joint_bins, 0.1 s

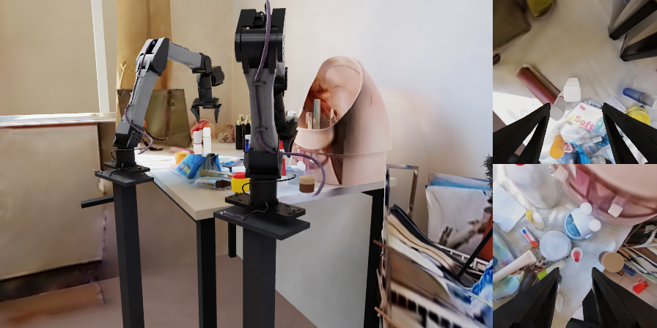R joints 34 67 42 -43 7 18, 224 -182 107, 38 12 -92, 25 -97 -2, 45. L joints 7 115 104 -65 -8 -30, 436 384 152, 22 16 -96, 61 -79 1, 71. Camera -655 -873 305, 71 67 -20, 69 -73 0

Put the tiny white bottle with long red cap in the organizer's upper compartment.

126 133 124 138 127 126 127 129 130 124 134 127 128 201
